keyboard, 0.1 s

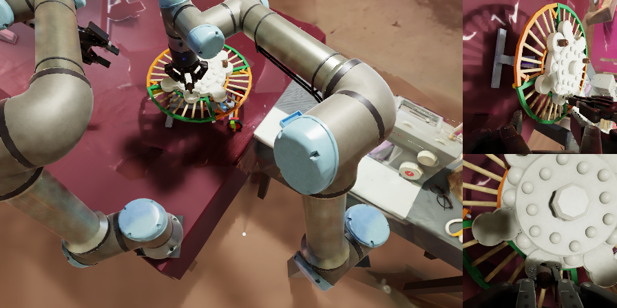R -146 712 639, -2 100 2, 99 2 12, 20. L -375 624 670, 71 71 -2, 71 -70 5, 60. Camera 975, -1 88 47, 100 1 0

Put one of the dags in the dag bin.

R> r5 x20
